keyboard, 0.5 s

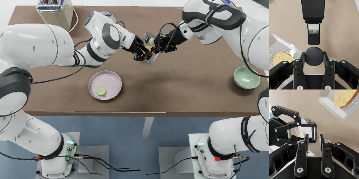R 104 731 581, -70 71 -5, 71 71 4, 28. L 68 760 578, 70 71 4, 6 0 -100, 44. Camera 911, 1 89 45, 100 -1 0

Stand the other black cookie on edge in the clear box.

R> a17 f17 s1 L> d1 f1 w1 x1
